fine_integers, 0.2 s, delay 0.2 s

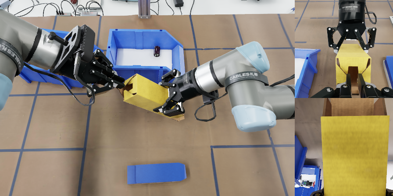R 427 -30 191, 0 70 -71, -100 0 0, 68. L 427 74 306, 1 -71 -70, -100 -1 0, 15. Camera 152 2 771, 44 -1 -90, -2 -100 0
42701,-2985,19100,-17639,17634,7223,6826,42743,7356,30560,17662,-17443,7377,1536

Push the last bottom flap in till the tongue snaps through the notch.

42690,-2994,19081,-17644,17633,7212,4960,42688,8822,31819,17660,-17440,7382,182
